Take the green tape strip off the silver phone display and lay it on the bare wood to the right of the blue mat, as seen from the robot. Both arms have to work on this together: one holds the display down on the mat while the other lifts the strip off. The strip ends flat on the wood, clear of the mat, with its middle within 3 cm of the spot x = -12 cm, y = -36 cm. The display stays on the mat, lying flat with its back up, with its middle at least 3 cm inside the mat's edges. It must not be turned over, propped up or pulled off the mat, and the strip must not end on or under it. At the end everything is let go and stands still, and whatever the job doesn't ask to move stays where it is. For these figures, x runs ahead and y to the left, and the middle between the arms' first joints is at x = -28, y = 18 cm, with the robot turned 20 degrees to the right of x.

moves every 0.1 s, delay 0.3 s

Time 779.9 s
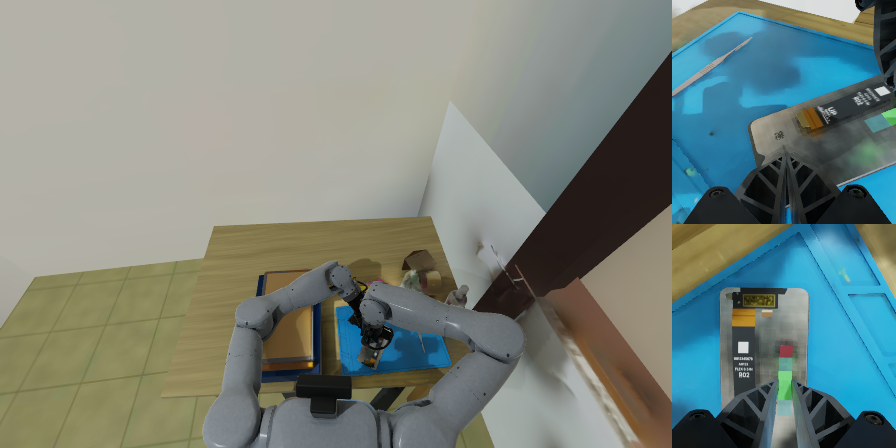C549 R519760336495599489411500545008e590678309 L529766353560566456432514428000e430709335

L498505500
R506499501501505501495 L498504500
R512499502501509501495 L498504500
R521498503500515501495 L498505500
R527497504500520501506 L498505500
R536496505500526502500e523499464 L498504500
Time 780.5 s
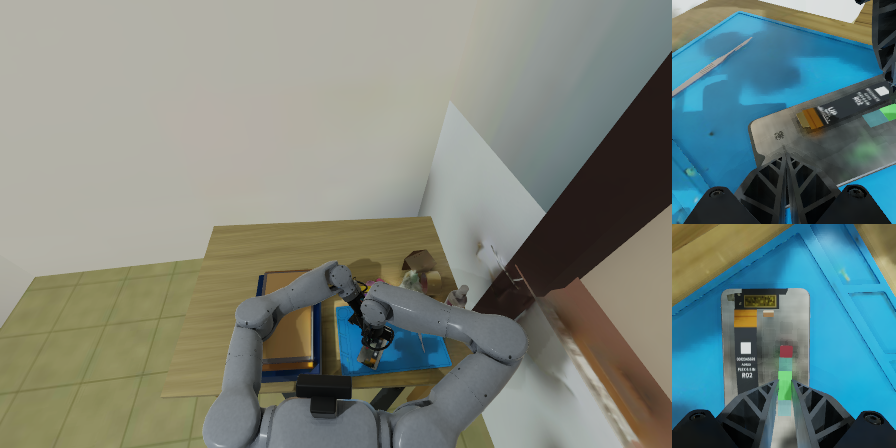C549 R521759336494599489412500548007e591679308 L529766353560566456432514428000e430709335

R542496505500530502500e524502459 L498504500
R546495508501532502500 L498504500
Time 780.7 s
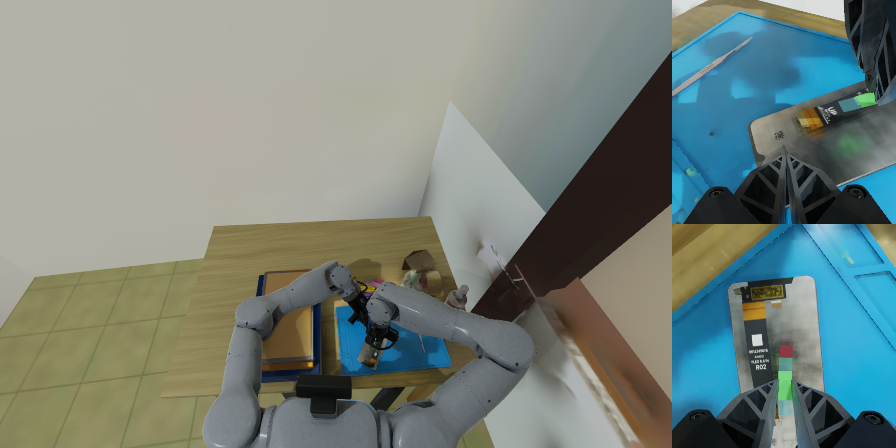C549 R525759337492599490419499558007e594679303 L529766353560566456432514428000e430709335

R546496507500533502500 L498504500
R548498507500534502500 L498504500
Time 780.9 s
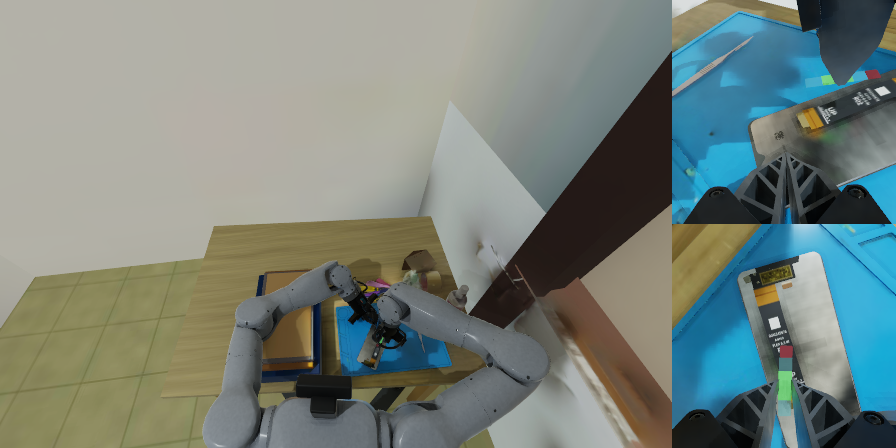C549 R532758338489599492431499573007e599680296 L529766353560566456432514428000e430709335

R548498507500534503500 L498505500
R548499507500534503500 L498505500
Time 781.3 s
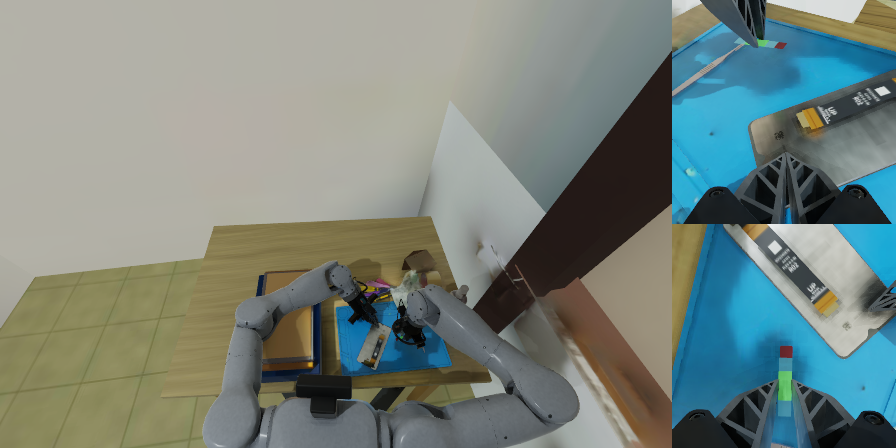C549 R551757340485599498471497596007e606685279 L529766353560566456432514428000e430709335

R548501506500534502500 L498504500
R548502507500534503500 L498504500
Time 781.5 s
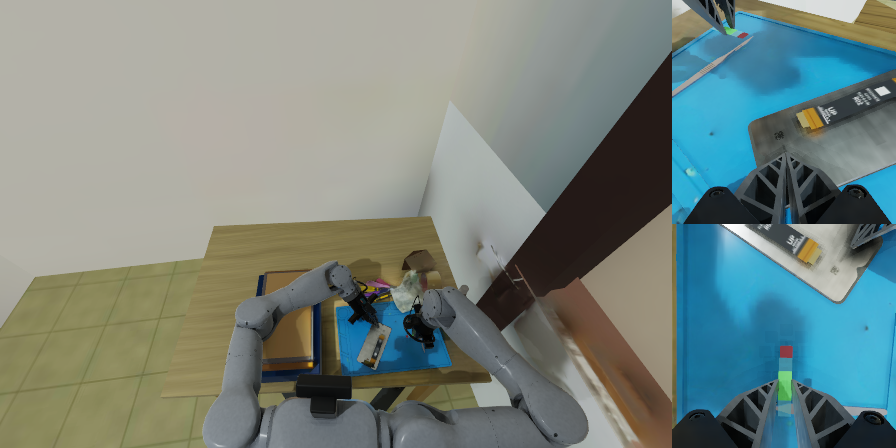C549 R560757341483599502495497600007e607689272 L529766353560566456432514428000e430709335

R548504507500534503500 L498505500
R548506506500534502500 L498505500
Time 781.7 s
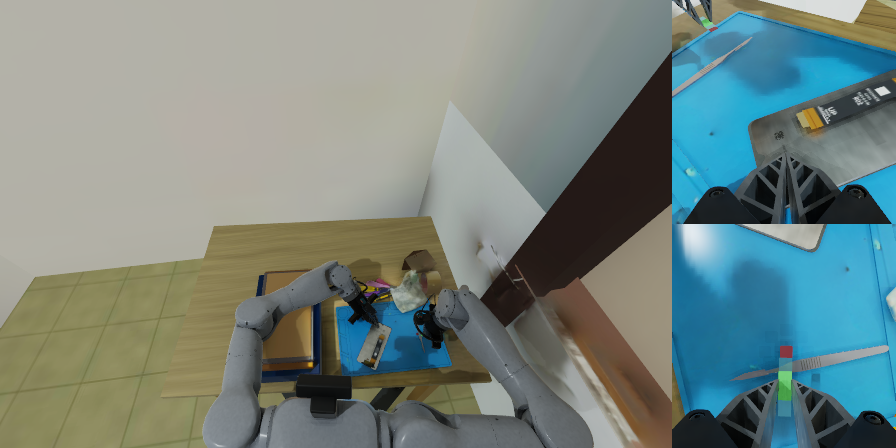C549 R570757342483598506519498598007e608692266 L529766353560566456432514428000e430709335

R548508506500533502500 L498504500
R542511505500526501500 L498504500
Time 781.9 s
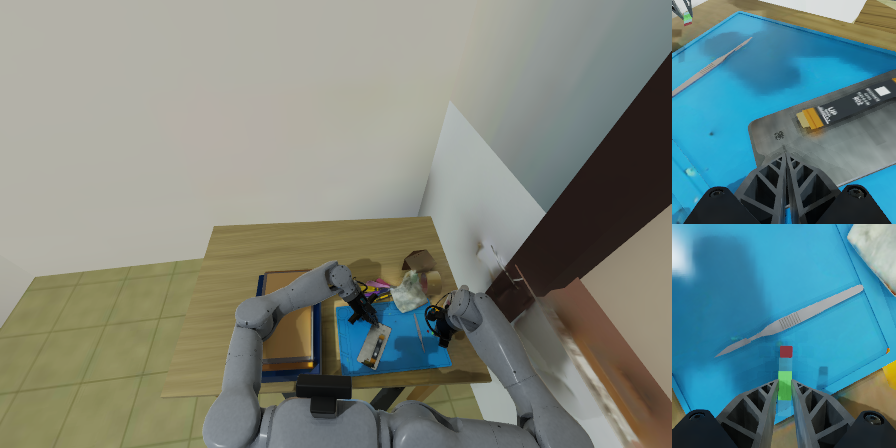C549 R579757343483598510542498591007e608694262 L529766353560566456432514428000e430709335

R537514503499519501500 L498504500
R526516502499509501500 L498505500
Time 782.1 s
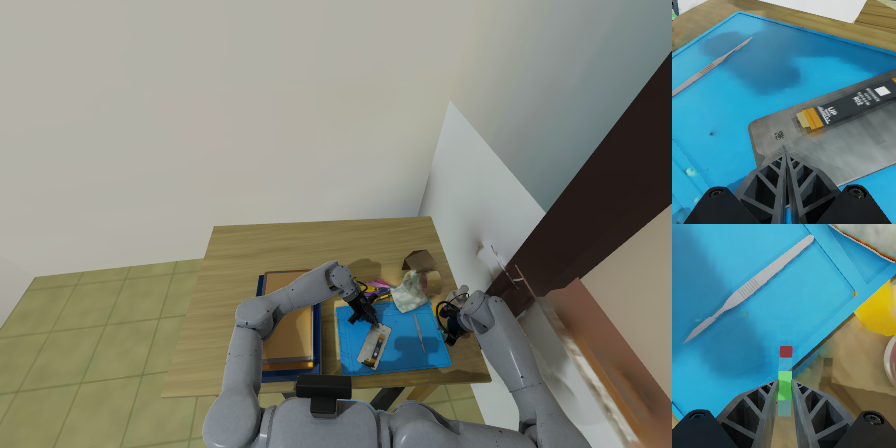C549 R589758344485598514563499578007e607696259 L529766353560566456432514428000e430709335

R520517501500503500500 L498505500
R510514500 L498504500
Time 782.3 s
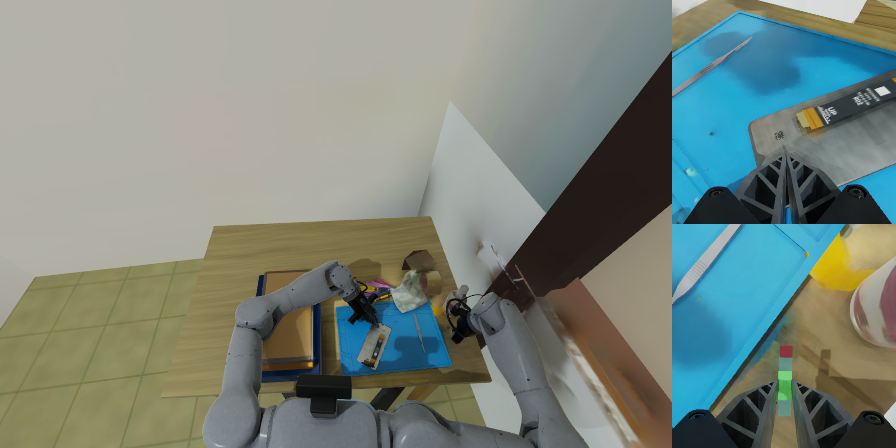C549 R597761345486598516575500566007e607697257 L529766353560566456432514428000e430709335

R505511499 L498504500
R502508499 L498504500
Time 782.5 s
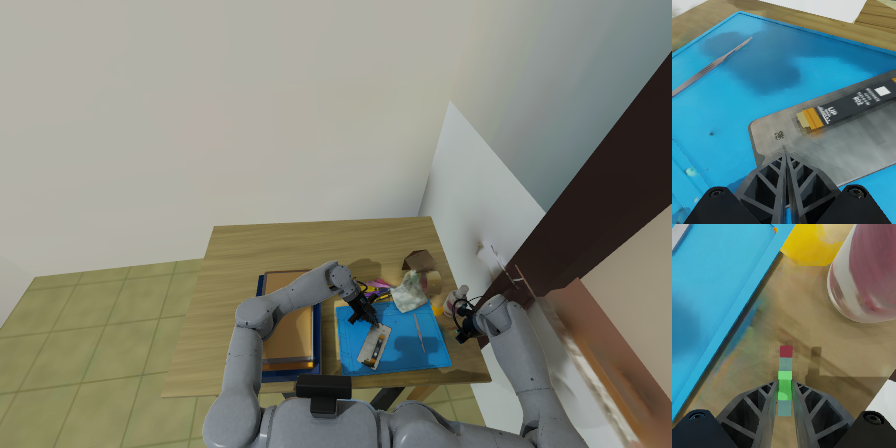C549 R601764346486598517578500562007e607697257 L529766353560566456432514428000e430709335

R501507499 L498504500
R501505499 L498504500
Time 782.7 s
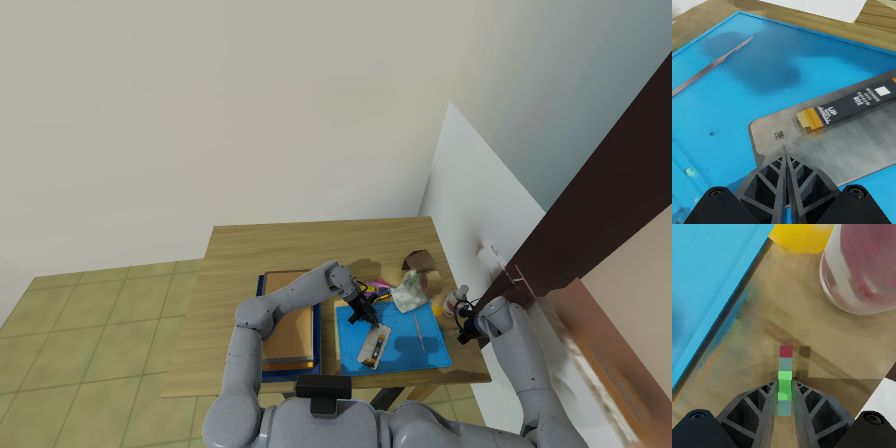C549 R603766346486598517579500562007e607697258 L529766353560566456432514428000e430709335

R501503499 L498504500
R501502499 L498504500
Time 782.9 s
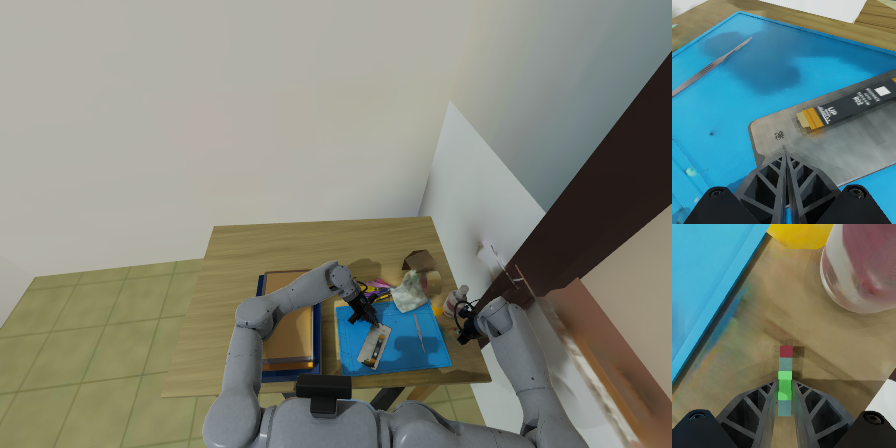C549 R603767346486598517579500562007e607697258 L529766353560566456432514428000e430709335

R501502499 L498504500
R501502499 L498505500
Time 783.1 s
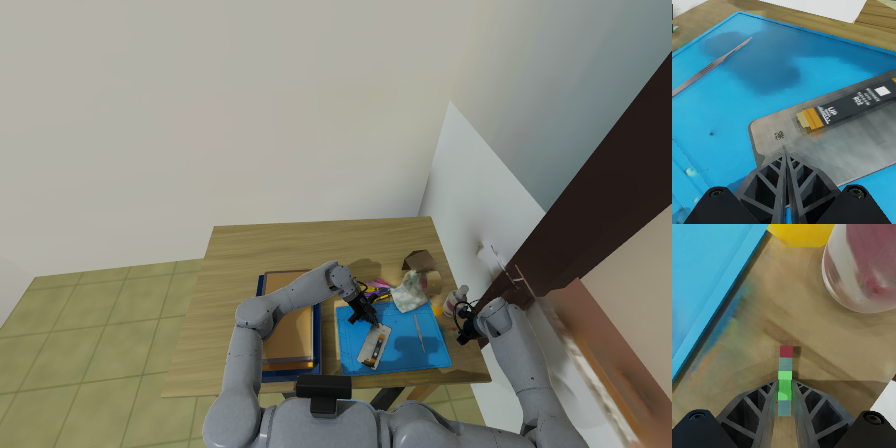C549 R603768346486598517579500562007e607697258 L529766353560566456432514428000e430709335

R501502499 L498505500
R501502499 L498504500
R501501499 L498504500
R501501499 L498505500
R501501499499500500516 L498504500
R501501499499500500516 L498504500
R501499499500500500510 L498503500
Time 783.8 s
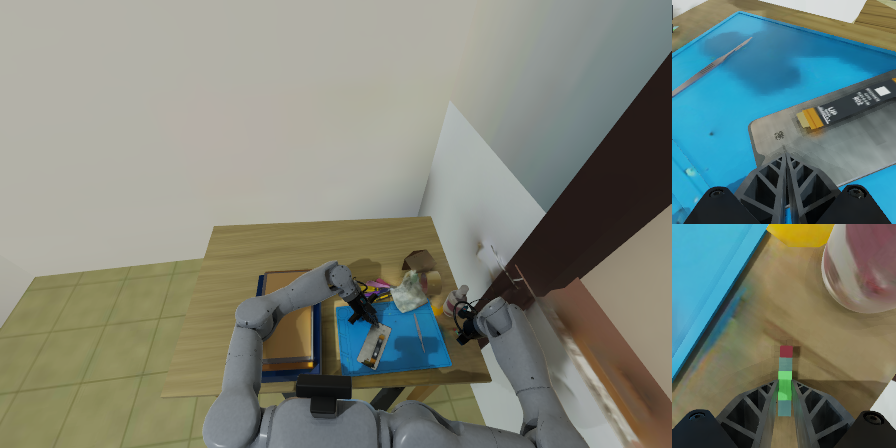C549 R603768346486598517579500562007e607697258 L529766353560566456432514428000e430709335

L498502500
R500493500 L498497500
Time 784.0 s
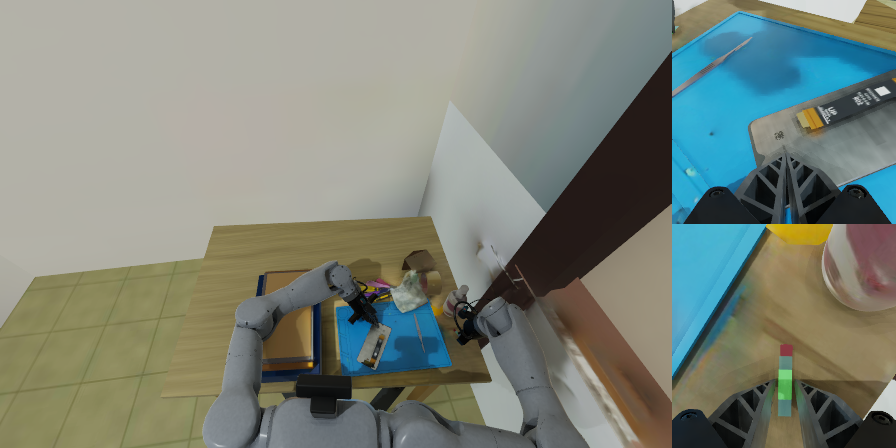C549 R603768346487598517579500562017e607697258 L529766353560566456432514428000e430709335

R499488500 L498492500
R498478498 L496481502
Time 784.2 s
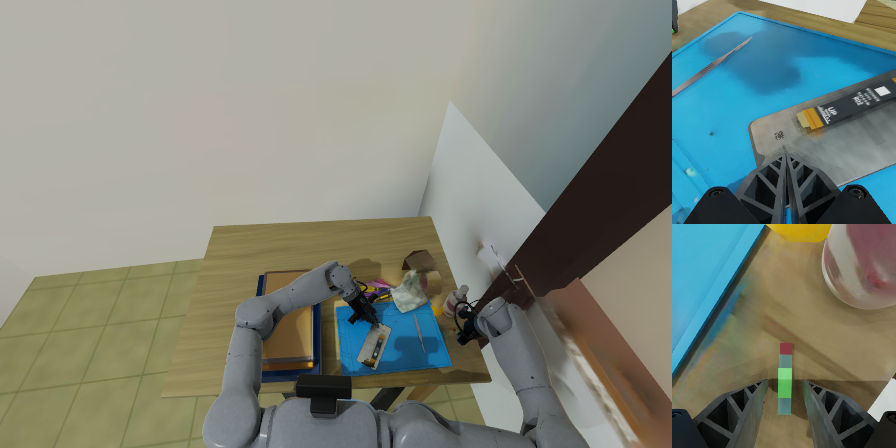C549 R603768346487598516579500562022e607697258 L529766353560566456432514428000e430709335

R498471495 L494473504
R497468491 L491470508
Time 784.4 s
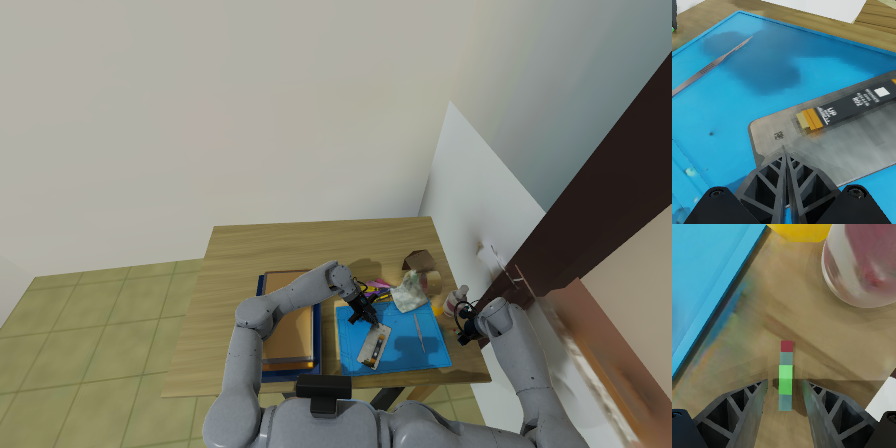C549 R603767345487598516579501562022e607697258 L529765353560567456432514428000e430709335

R497469487 L488471510e492479502
R497477488 L489477510e493480502
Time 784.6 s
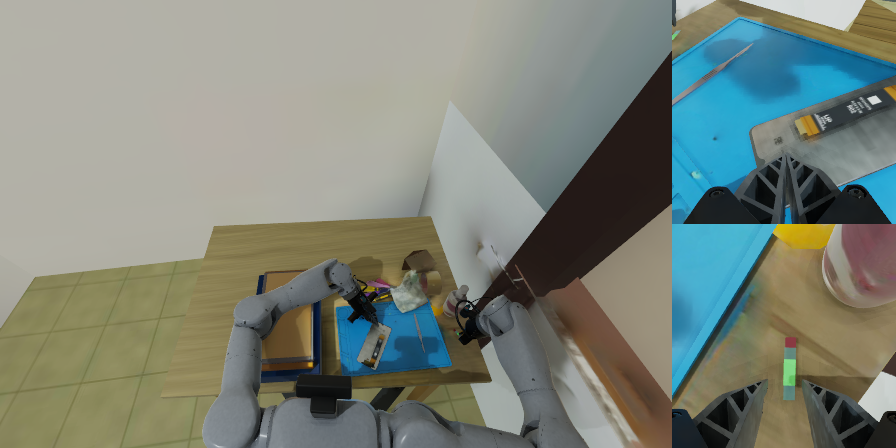C549 R603762344487598515579501562022e607697257 L529761353559567455432513428000e429707336

R498485489e499495488 L489486509
R499493493e499493492 L493494504
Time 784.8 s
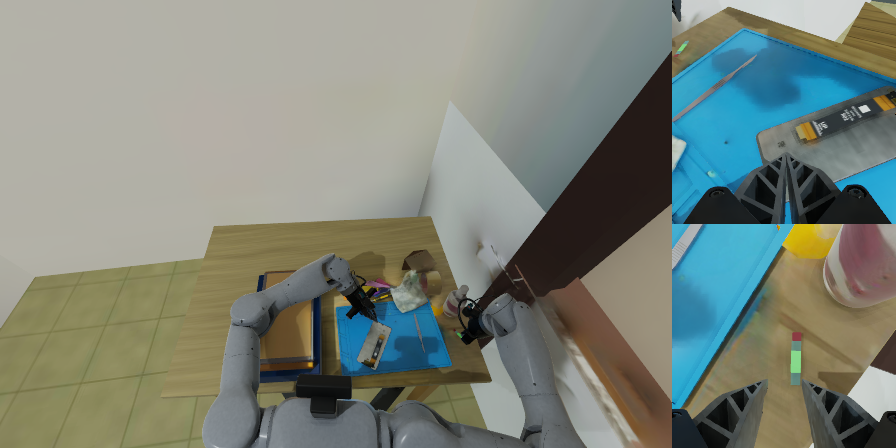C549 R602756342487598516578501562022e607698255 L527755354560567455432513428000e428704336

R500500495 L497498502
R499501498
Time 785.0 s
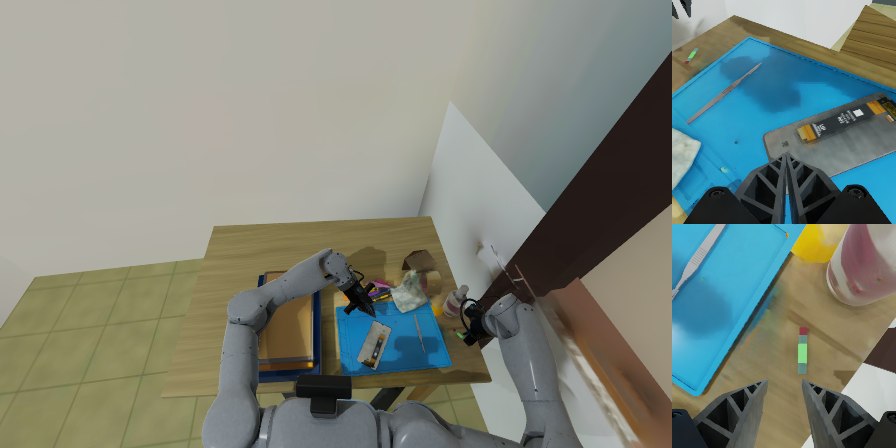C549 R602751340486598517579500562022e607698252 L525751356560567456432514428000e427700336

hold
hold
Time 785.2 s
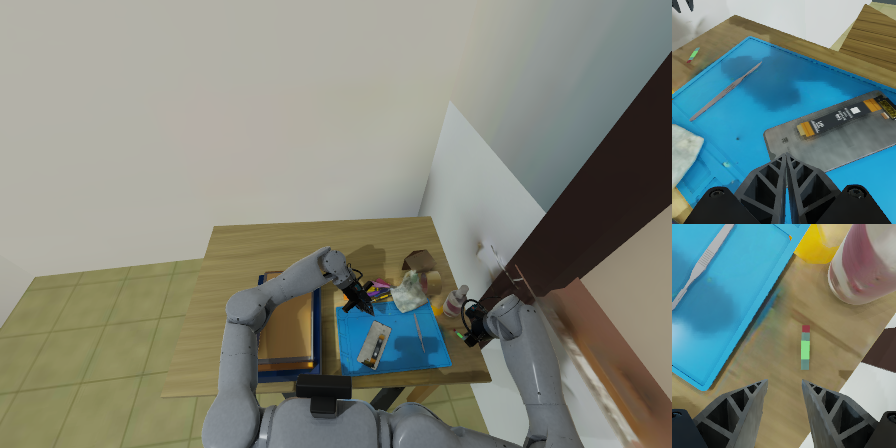C549 R602750339486598517579500562022e606697251 L524750357560567456432514428000e427699336

hold
hold
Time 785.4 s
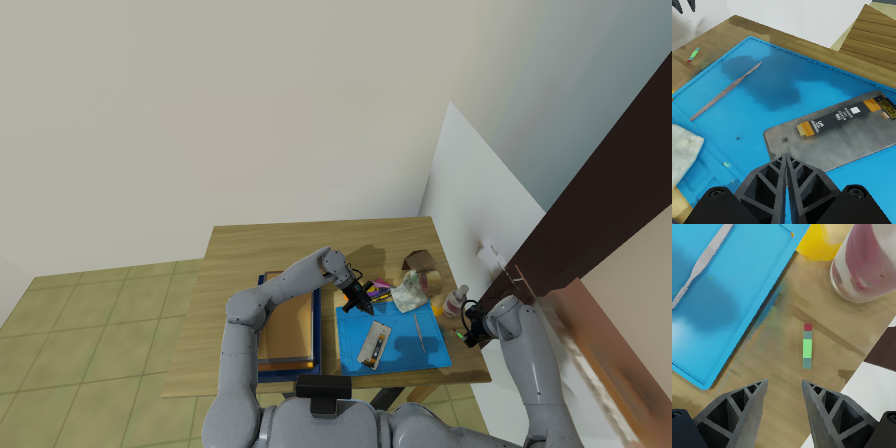C549 R602751339487598516579500562022e606697251 L524750357560567456432514428000e426699336

hold
hold
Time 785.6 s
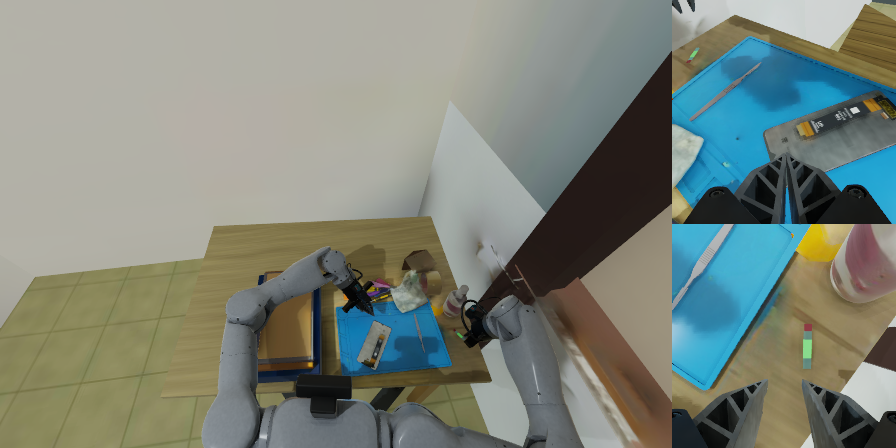C549 R602750339487598517579500562022e606697251 L524750357560567456432513428000e426699336

hold
hold
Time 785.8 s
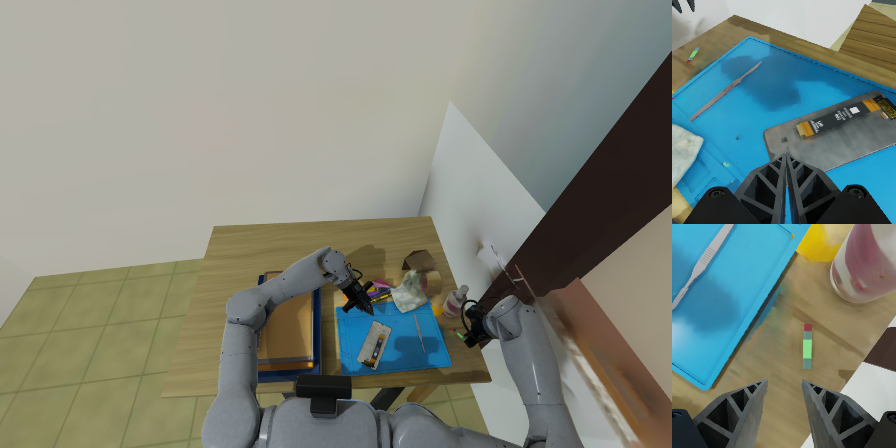C549 R602750339487598517579500562022e606697251 L524750357560567456432513428000e426699336

hold
hold
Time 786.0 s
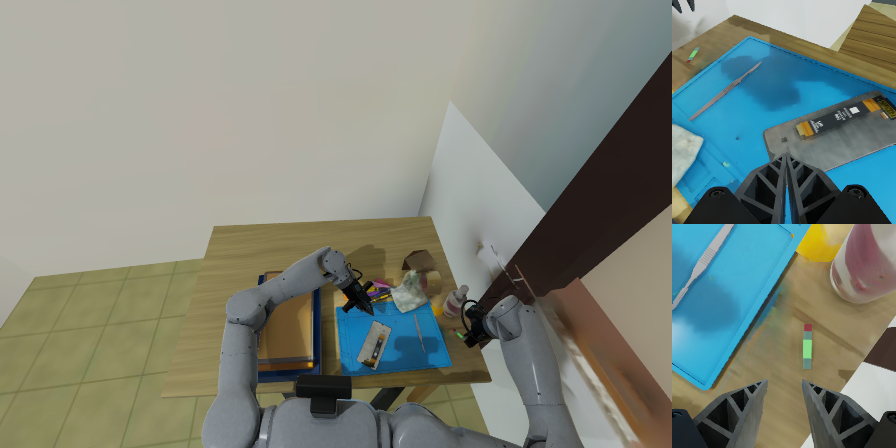C549 R602750339487598517579500562022e606697251 L524750357560567456432513428000e426699336

hold
hold
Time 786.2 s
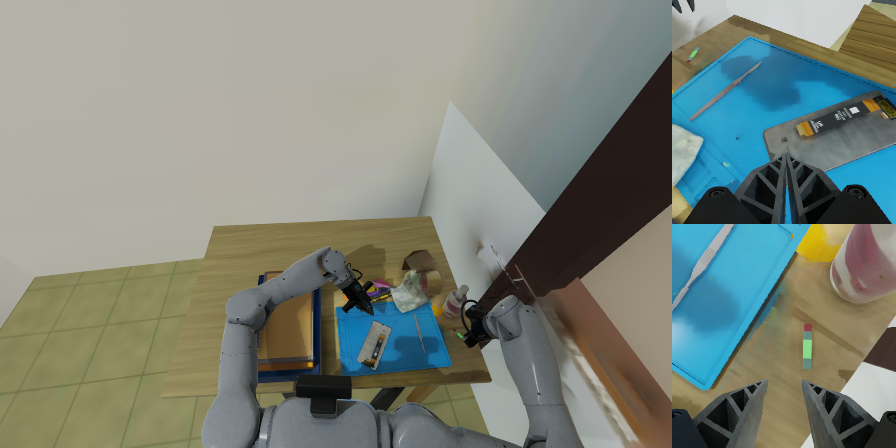C549 R602750339487598517579500562022e606697251 L524750357560567456432513428000e426699336

hold
hold
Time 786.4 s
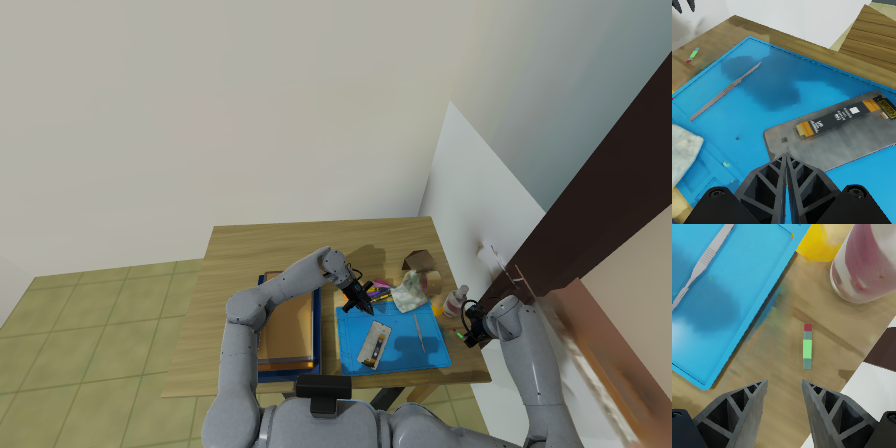C549 R602750339487598517579500562022e606697251 L524750357560567456432513428000e426699336

done
